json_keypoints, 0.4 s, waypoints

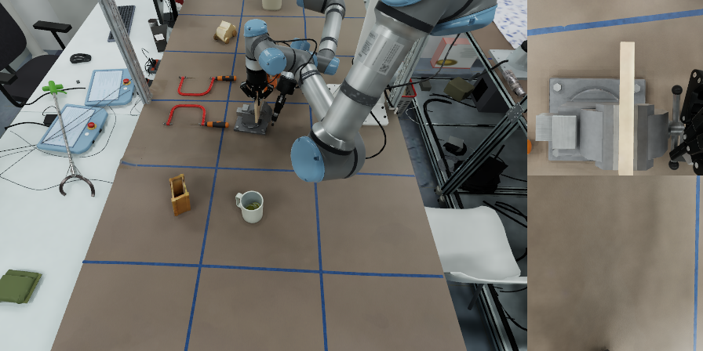R 372 179 79, 31 57 -76, 9 78 62, 0. L 443 175 165, 0 1 -100, -99 13 0, 10. Camera 378 1110 998, 3 -57 -82, -100 -4 0
{"right": {"points": [334.0, 111.2, 170.2, 370.6, 171.3, 72.4, 372.4, 187.0, 84.8]}, "left": {"points": [443.2, 174.4, 284.7, 428.3, 176.9, 164.8, 457.9, 173.2, 164.7]}}

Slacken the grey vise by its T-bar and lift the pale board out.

{"right": {"points": [331.7, 108.8, 165.1, 368.3, 168.8, 67.3, 370.1, 184.6, 79.8]}, "left": {"points": [442.6, 174.6, 283.9, 432.4, 176.6, 164.0, 452.2, 174.0, 163.9]}}
